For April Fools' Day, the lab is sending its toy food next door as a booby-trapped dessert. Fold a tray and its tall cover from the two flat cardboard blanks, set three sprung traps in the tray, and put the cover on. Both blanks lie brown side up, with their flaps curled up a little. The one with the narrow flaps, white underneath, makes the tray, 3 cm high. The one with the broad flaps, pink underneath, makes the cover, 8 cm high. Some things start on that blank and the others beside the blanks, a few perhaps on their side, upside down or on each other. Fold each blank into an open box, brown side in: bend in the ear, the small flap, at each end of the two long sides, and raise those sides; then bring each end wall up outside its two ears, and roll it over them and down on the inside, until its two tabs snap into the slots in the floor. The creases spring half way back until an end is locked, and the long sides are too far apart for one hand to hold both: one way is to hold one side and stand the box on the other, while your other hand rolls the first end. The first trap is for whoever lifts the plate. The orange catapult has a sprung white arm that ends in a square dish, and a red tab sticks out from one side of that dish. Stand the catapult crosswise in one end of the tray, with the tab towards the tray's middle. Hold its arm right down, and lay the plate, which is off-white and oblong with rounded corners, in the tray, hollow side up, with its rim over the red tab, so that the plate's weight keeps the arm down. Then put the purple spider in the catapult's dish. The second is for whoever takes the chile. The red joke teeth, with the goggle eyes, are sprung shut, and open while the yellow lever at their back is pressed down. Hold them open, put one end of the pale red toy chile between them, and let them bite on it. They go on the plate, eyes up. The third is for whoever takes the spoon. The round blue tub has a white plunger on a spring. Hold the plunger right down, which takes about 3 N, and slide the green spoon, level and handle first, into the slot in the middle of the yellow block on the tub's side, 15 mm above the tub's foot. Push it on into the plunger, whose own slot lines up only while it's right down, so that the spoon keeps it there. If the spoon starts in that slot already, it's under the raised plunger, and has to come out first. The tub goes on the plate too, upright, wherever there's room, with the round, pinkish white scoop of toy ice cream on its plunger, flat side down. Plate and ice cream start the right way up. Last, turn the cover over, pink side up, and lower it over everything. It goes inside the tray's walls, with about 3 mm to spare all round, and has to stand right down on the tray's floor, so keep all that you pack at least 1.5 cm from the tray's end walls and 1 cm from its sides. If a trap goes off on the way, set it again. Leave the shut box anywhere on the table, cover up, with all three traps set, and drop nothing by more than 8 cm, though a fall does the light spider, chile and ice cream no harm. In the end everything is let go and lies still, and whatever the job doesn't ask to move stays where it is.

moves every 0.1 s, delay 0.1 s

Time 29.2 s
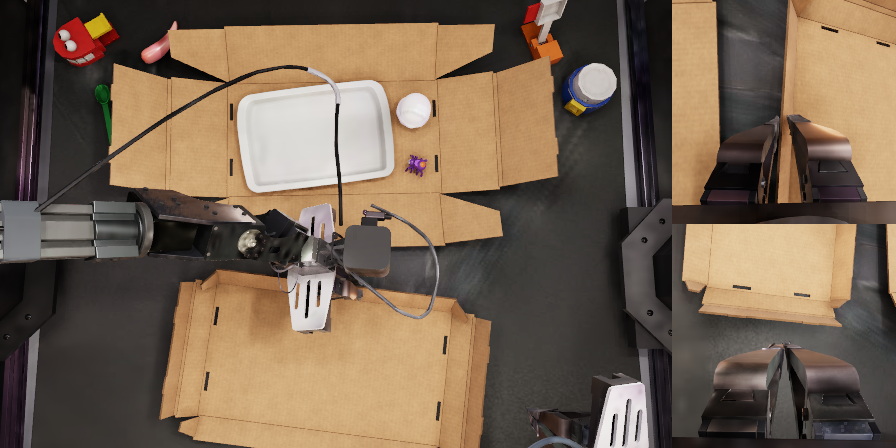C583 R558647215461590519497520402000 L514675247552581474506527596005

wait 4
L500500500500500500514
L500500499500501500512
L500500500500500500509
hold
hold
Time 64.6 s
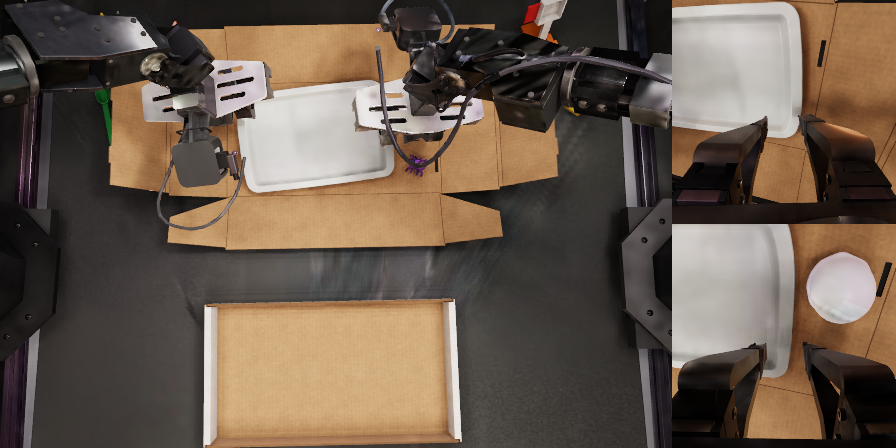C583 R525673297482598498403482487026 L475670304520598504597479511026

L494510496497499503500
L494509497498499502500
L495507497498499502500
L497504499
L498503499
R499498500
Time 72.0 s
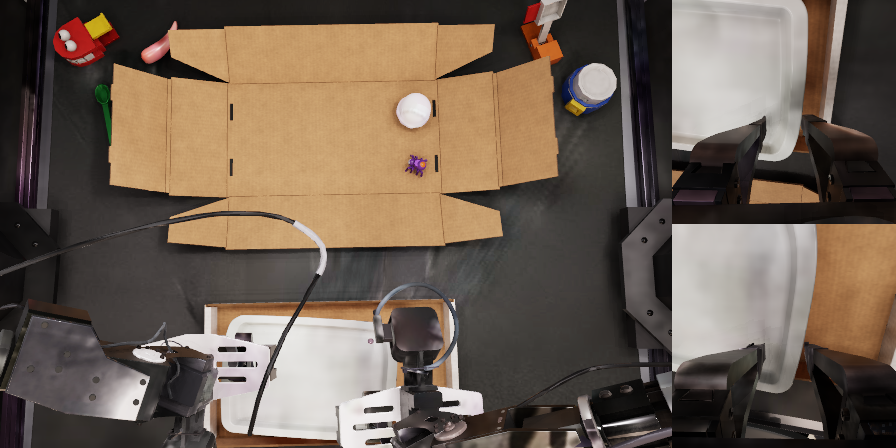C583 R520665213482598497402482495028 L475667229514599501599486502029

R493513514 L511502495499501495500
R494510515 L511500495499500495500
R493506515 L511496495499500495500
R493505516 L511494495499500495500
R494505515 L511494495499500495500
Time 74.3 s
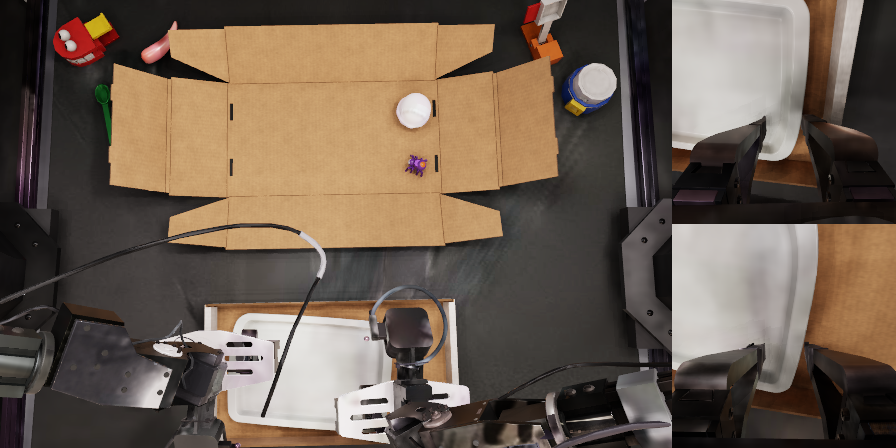C583 R520677212482598498402482495028 L475679229514599502599486502029

R495507515 L512496493499501495500
R498504514 L507496493499501495500
R501504513 L504496493499501496500
R503504512 L502496493498501496500
R505502511 L499496492499501496500
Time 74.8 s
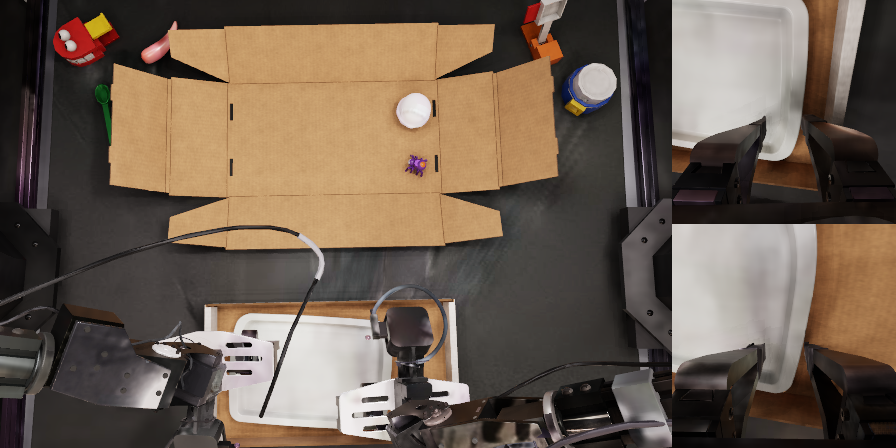C583 R520678213481598498402481495028 L475679228515599502599485502028

R507500509 L496496492499501497500
R508500507 L494497492
R508501507 L495496493
R506501507 L498496495
R505502506 L500496495
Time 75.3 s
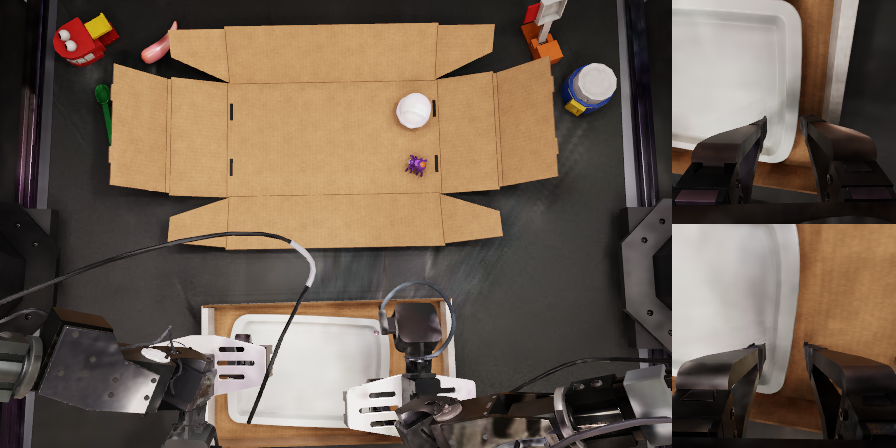C583 R522678214480598498402480496027 L474679227517599501599483502027

R503502506 L501497495
R504502506 L501497495
R503502505 L500497496
R501500504 L500497497
R500500503 L500498498
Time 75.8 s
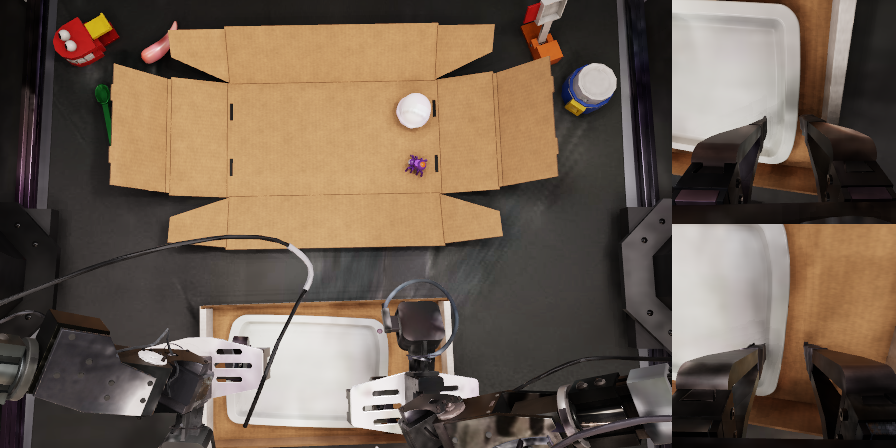C583 R523678215481598499402481496027 L473679226517598501598483502027

R500500502 L501498499
R500501502
hold
hold
hold
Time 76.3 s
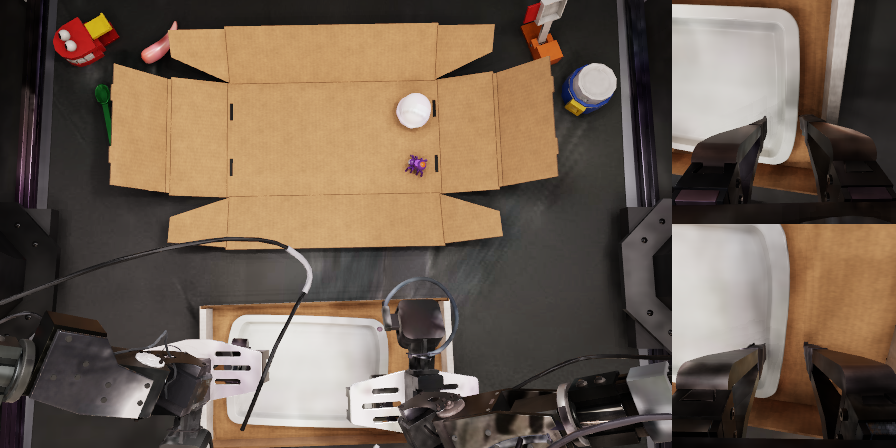C583 R523678215481598499402481496027 L473679226518598501598482501027

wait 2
R502483499 L499483500
R504465500 L497467501
R504451499 L503458510498494499500
R501446497 L511458519497489498500
R501450497500494500500 L519471529496484497495
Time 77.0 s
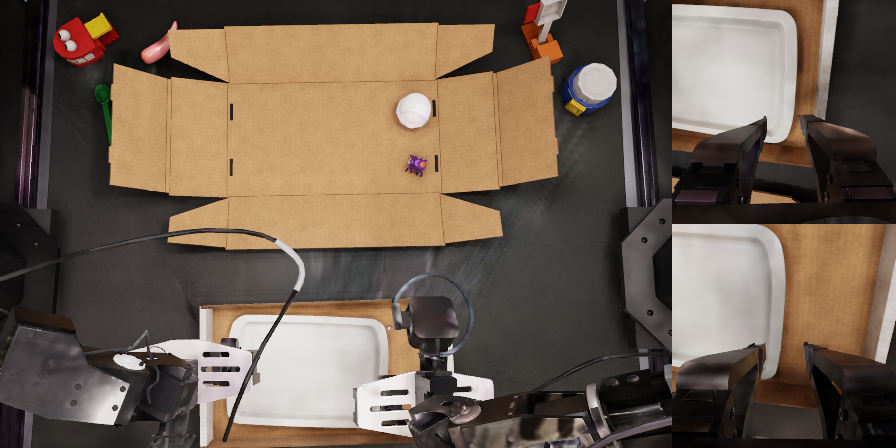C583 R525668217482598500402482497027 L472669227518598501598482504027

R501454498501489500500 L524482536495481497495
R501468498501490500500 L520491527496485497500
R505478507501488501500 L521493527496485497500
R511485516501484500500 L523494529496484497500
R510490516501487500500 L521495526496486497500
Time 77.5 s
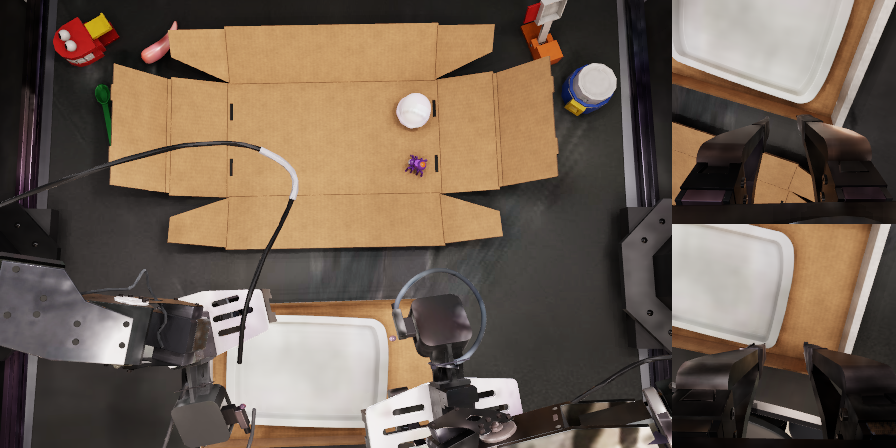C583 R527653218482598499403483481027 L478663240521598500594479527023

R514495522501487499506 L521497530496485497495
R519498526501483499506 L524498531495483497495
R516499522501487499500 L520498526496486498500
R516500525501487499500 L521498529496485498500
R520501527501484499500 L523497531496483497500
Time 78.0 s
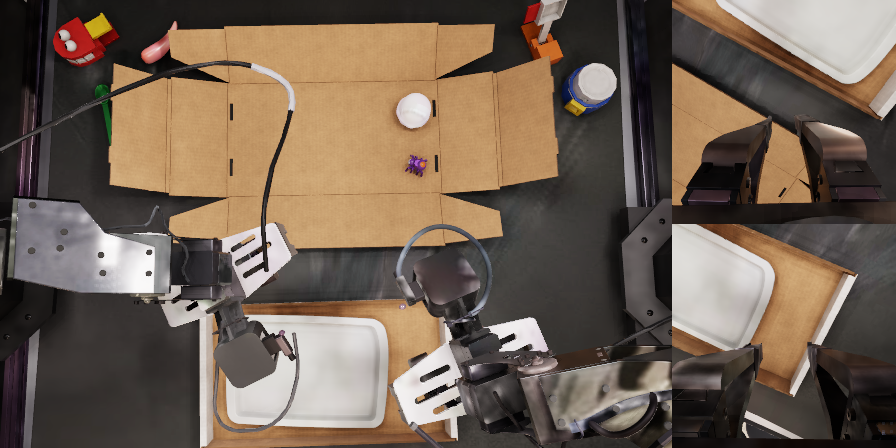C583 R533651228484599498410484459033 L485662252525597500585478548019

R516501522501487499500 L521498527496486498500
R517502525501487499505 L521498530496485498495
R520502527501484499505 L523497532495484497495
R516501522501487499500 L519498527495486498500
R516502524501487499500 L520497530495485497500
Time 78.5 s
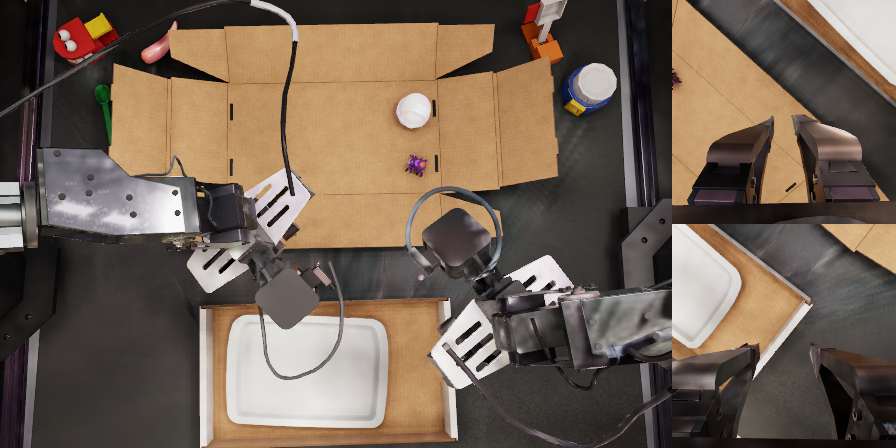C583 R541650240485599497423486438037 L492661264528596500571479567014

R520503526501483499500 L523497532494484497500
R516502523501487499500 L520498528496486498500
R517502524501487499505 L520497531495485497500
R520503526501484498505 L522496532495484497500
R517503522500487498500 L520496527495487497500
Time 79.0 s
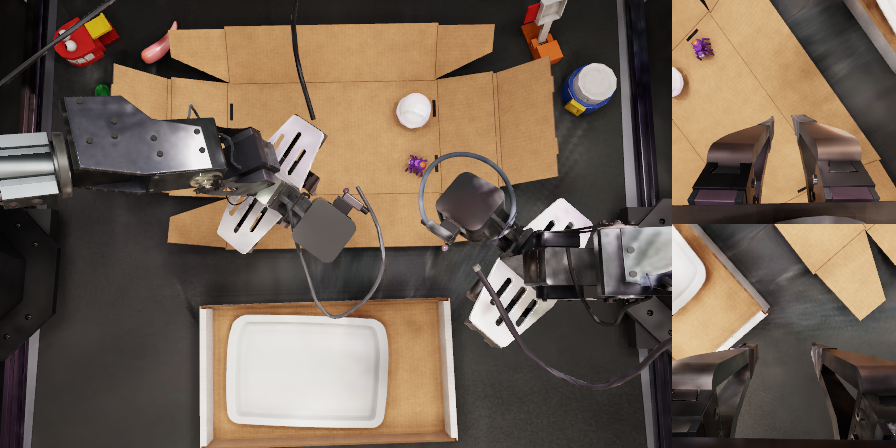C583 R549650251487599496440489421040 L498661276531595500555482582014

R517503524500487498500 L519497530495486497495
R520503526501484498500 L521498532494484497495
R516502522501488499500 L518499527495487498500
R517503524501488499506 L517502527495486497500
R519503526501484498506 L518506525494485497500
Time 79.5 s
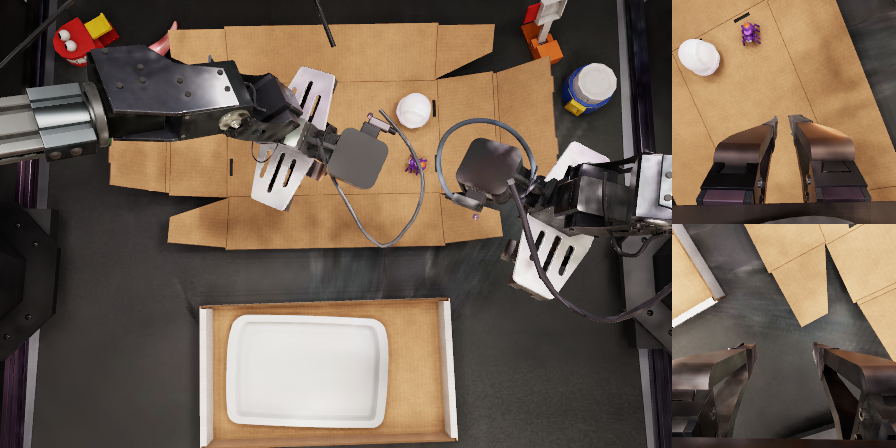C583 R557650263489599496459492409043 L504661287534594500536488593008

R516503523500487498500 L516504522496487497500
R518503524500487498500 L512511519495486497500
R519503526500484498500 L511518515494484497500
R517503522500488498500 L511516512495487497500
R518504524500488498505 L507523510496487497492
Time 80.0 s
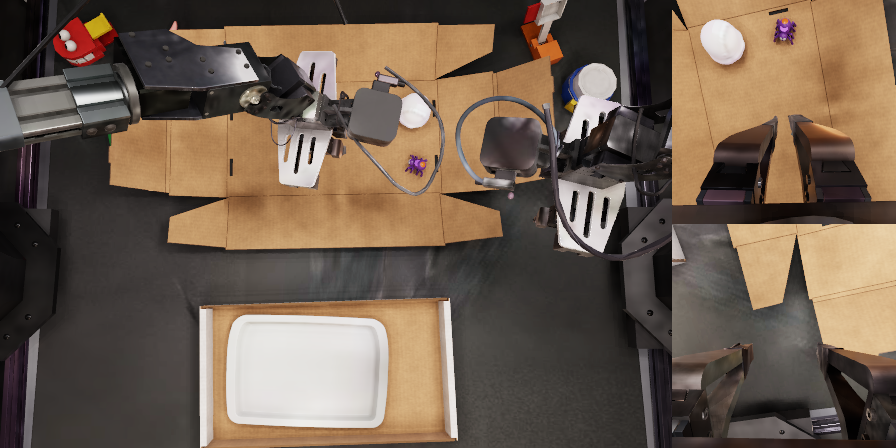C583 R565650275491600497482495402047 L508666294537593500515495599008

R519503526500484498505 L505529506495485496492
R516503522500487499500 L502526504495488497500
R517503524500487499500 L500516503497493499500
R519503526500484498500 L499507504
R516503523500488498500 L500504503
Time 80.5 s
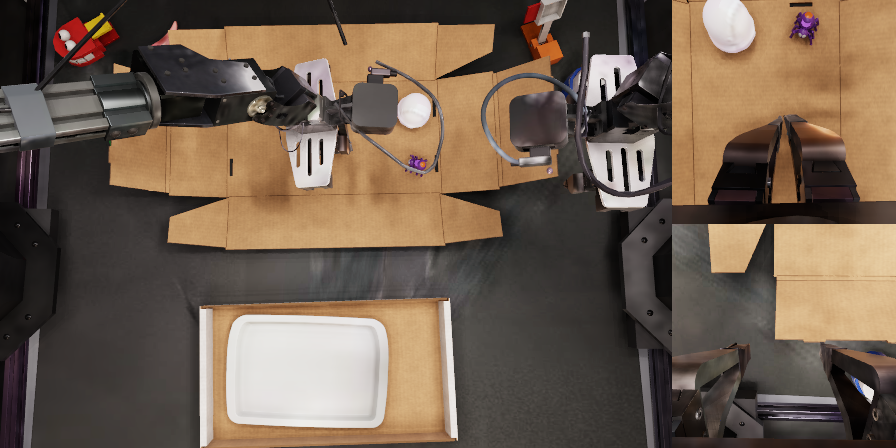C583 R573650286493600497506498400051 L510674295540591501499500600000

R517503525500488499506 L499503503
R517503528500484499506 L500502503
R514503525500488499500 L499502503
R514502526500487499500 L500502503
R515502529500484499500 L500501502
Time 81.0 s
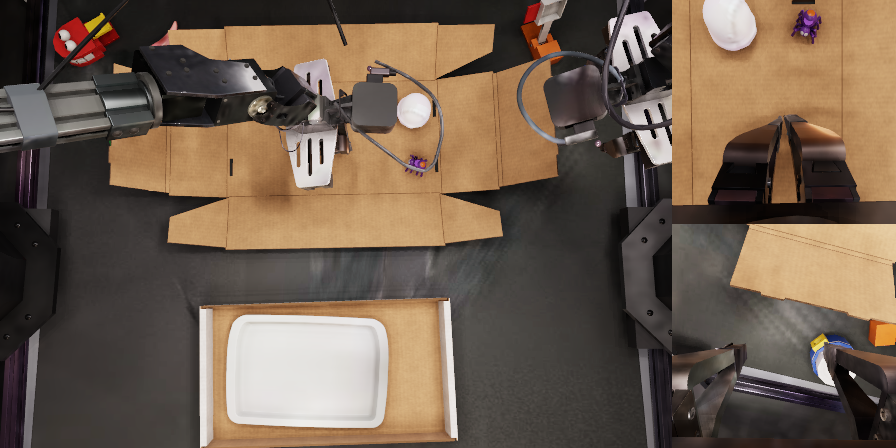C583 R581650297496600499528500404057 L510675295540592501498500600000

R514502526500488499500
R515503528500487499505
R516504530500482499505
R512504524500488499500
R512509523500488499500
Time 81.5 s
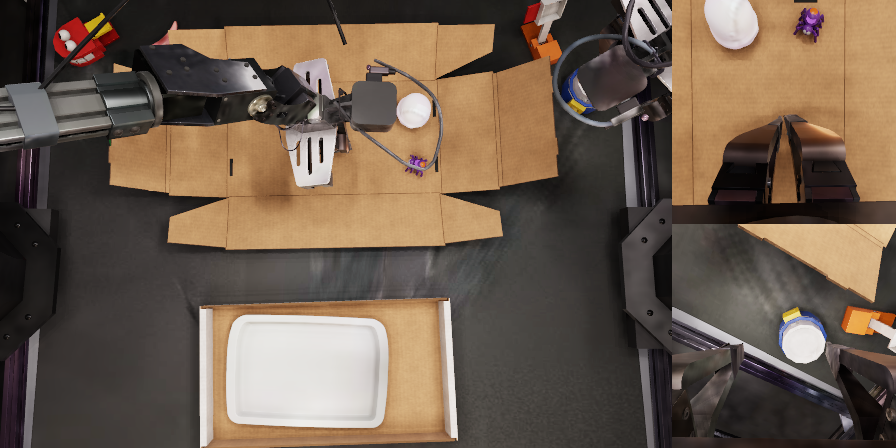C583 R589651308498600500551501414061 L510675296540592501498500600000

R511513524500483499500
R511521523500480499505
R508526517499482500505
R503524510499487500500
R501524503498490499500
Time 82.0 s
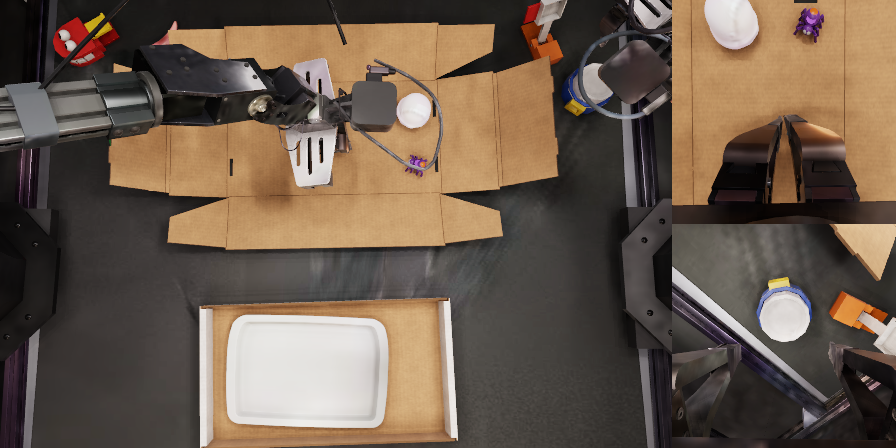C583 R594656317499600502572502430065 L510675296540592501498500600000

R500523499497492499500
R500521499497493499500
R499518498498495499500
R500516498498496499500
R499515497498496500500
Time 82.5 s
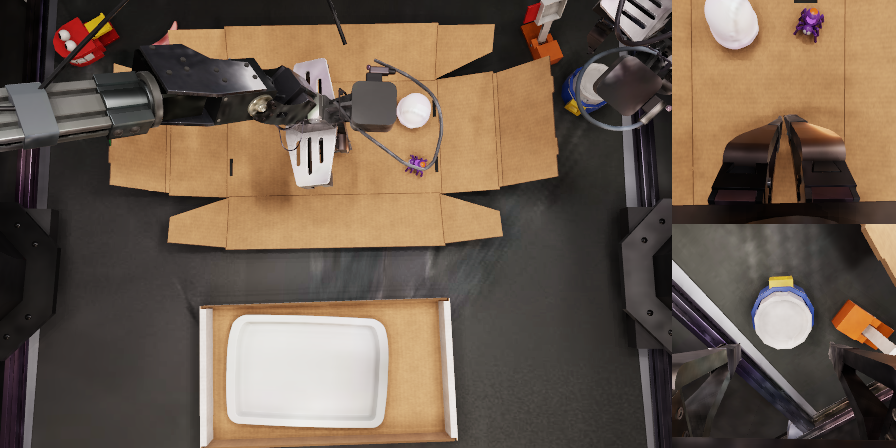C583 R594663318500600502579502439066 L510675296540592501498500600000

R499515497497496500500
R499515497497496499500
R499513497497497499500
R499510497498498500500
R499508497
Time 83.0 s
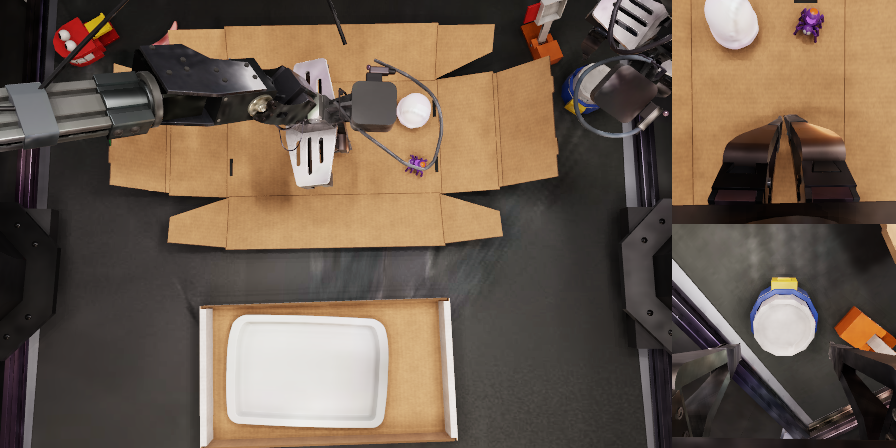C583 R594666318500600502582501443066 L510675296540592501498500600000

R499507497
R499506498
R499506497
R499505498
R500503499
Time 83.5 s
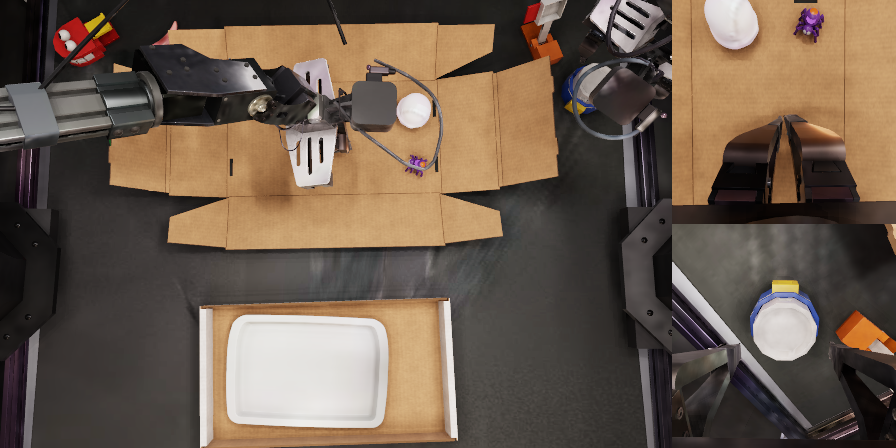C583 R594667318500600501583501444066 L510675296540592501498500600000

R500502499
hold
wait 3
R500508500
R500515499
R500514499
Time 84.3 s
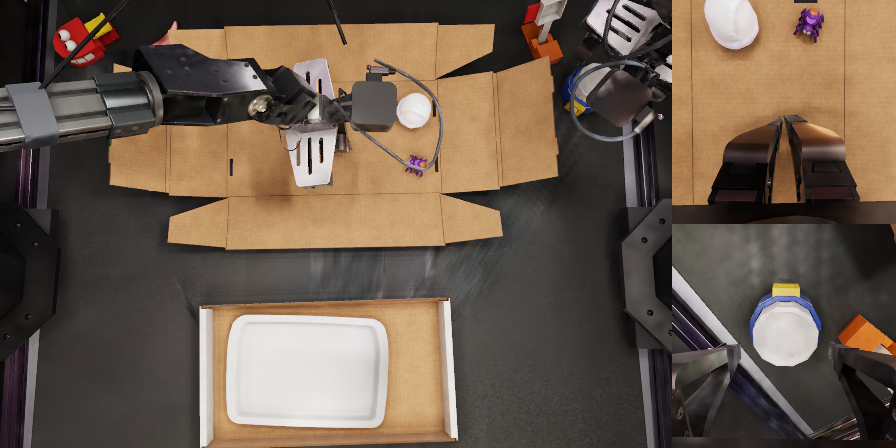C583 R594669317500600501583500444066 L510675296540592501498500600000

R500512499
R500511499
R500511499
R500509499
R500508500
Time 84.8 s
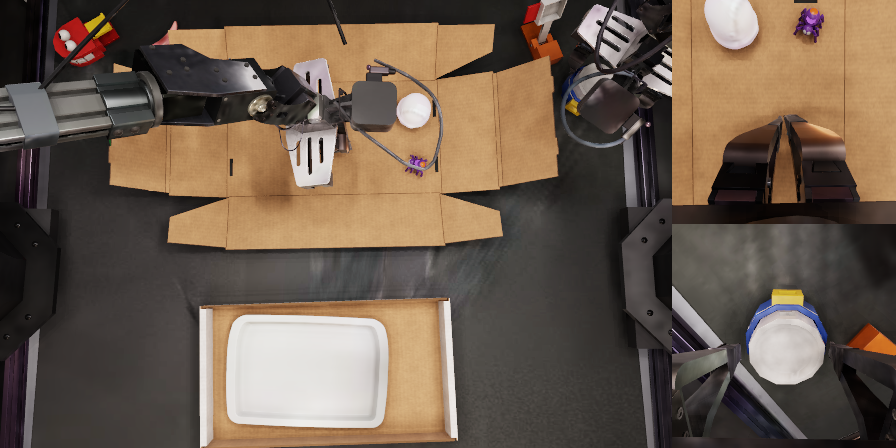C583 R594675317500600501583500444066 L510675296540592501498500600000

R500508500
R500508500
R500507500
R500504500
hold
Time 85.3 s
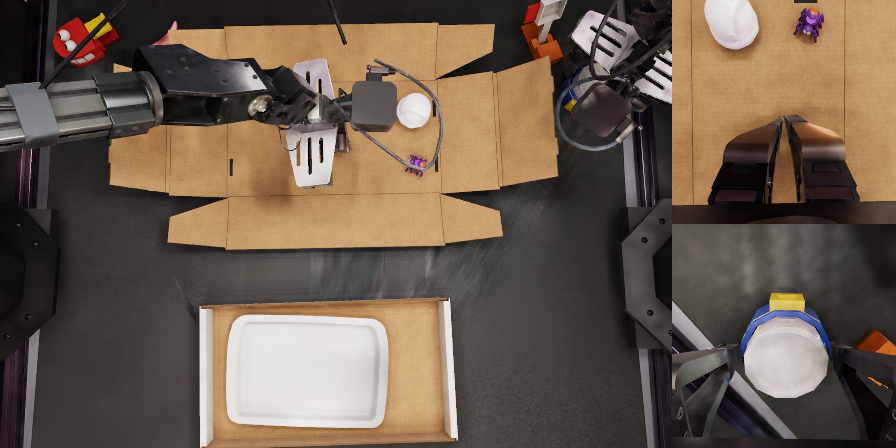C583 R594678317500600501583500444066 L510675296540592501498500600000

hold
hold
hold
R500499499500500499460
R500499499500500499460
R501499500500500500460
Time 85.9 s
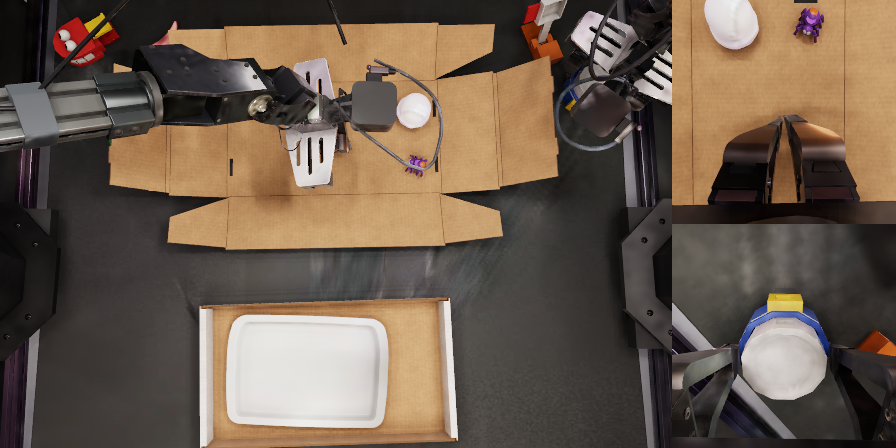C583 R594678317500600501583500444060 L510675296540592501498500600000

R500500500500500500460
R500499500500500500460
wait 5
R500485500500502500490 L499504500
R499470500 L497509499
R498463503501503501490 L497511498
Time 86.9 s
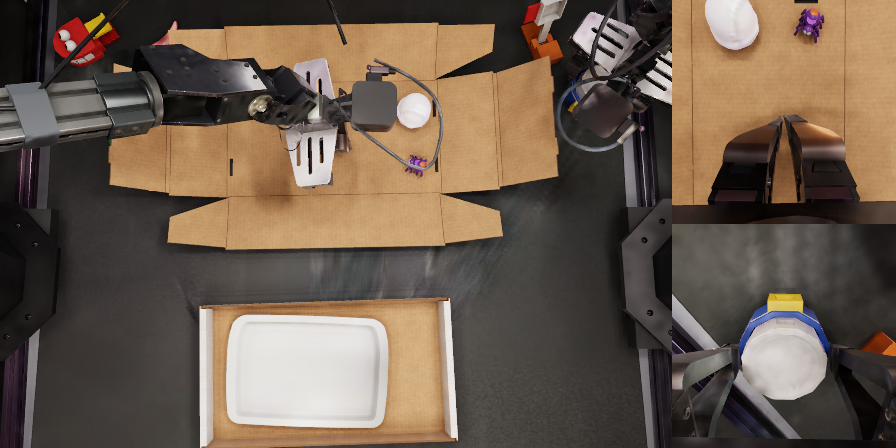C583 R595676316501600499582498443060 L510676296540591501498500600000

R497459505502505501490 L494515497
R497457505502508501490 L493516496
R496454505502509501490 L492516496
R496466505502506501490 L493513496
R492467500502506501490 L498508494
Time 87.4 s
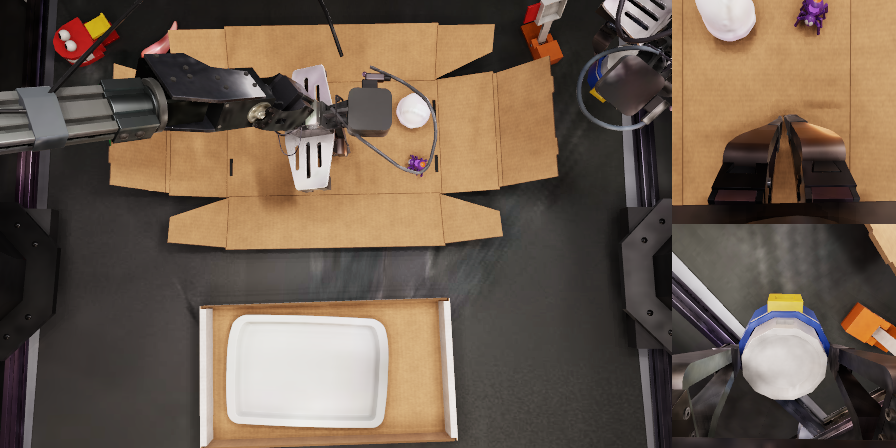C583 R595660316502600498577498436060 L509679296541591501498500600000

R487464496502508501490 L500507490
R483458493502509501490 L502508488
R476467486502508501490 L505507485
R471476480502508501490 L506507482
R466482476502508502490 L507508480500503502500
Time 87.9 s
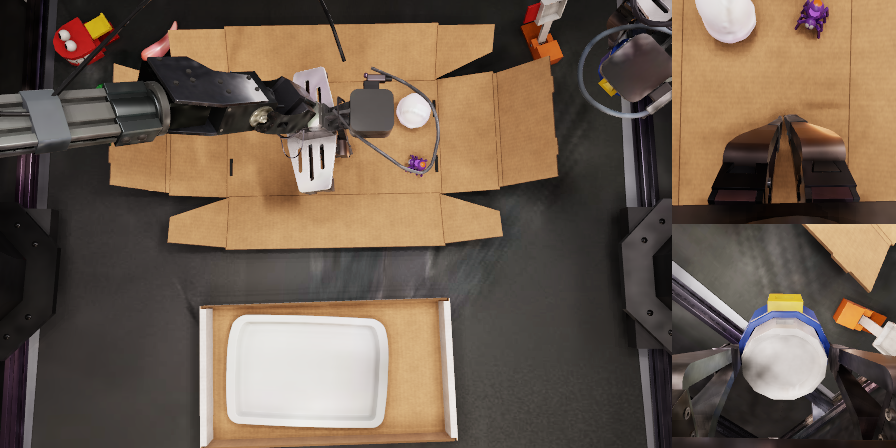C583 R591647311502600498566497425060 L510680295542591502496500600000

R476487484502505502490 L505507483499503502500
R475491484502504502490 L504508483499503502500
R472494480502506502490 L504508483
R465495473502506502490 L506507481
R474496480502503502490 L504507482
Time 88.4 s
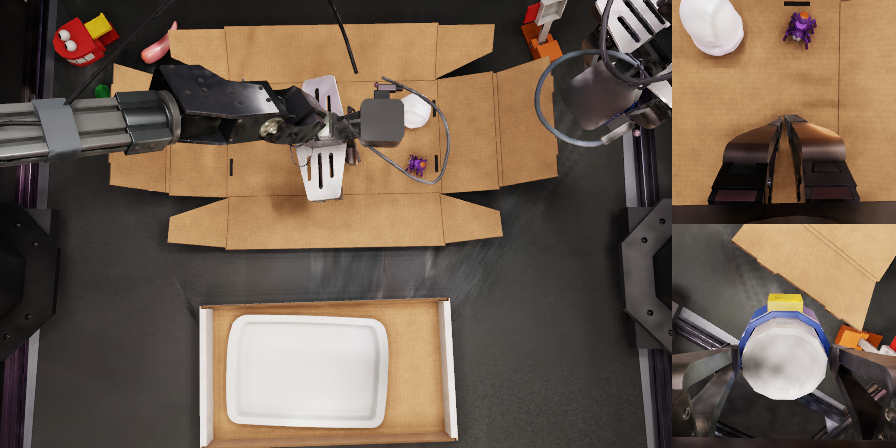C583 R580644301502600499557498418060 L513680292542591502496499600000

R475498480501503501490 L502507485
R473498477501506501490 L499507488
R467499470501506501490 L499507488
R474498479501503501490 L499507488
R474498480500503501490 L499507488
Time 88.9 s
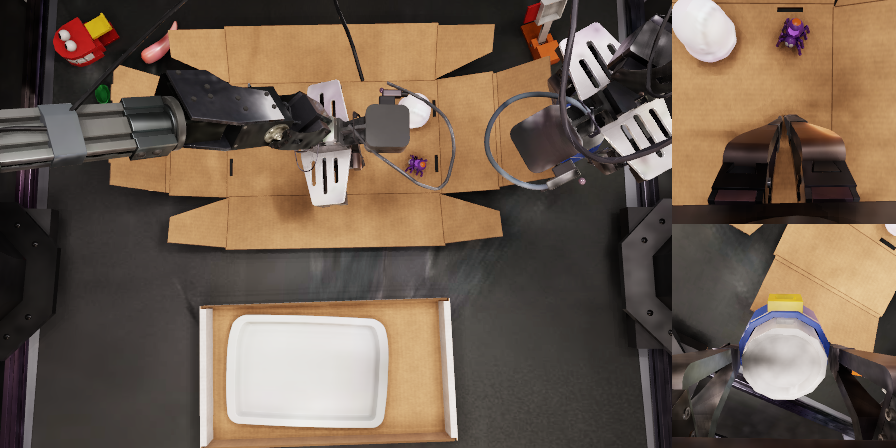C583 R571644290502600500550499413060 L514680291542591502497499600000

R470497479501505502490 L499507488
R464497472501506502490 L499507488
R472497480501503502490 L499507489
R472497480501504502490 L499507488
R469497478501506502490 L499508488
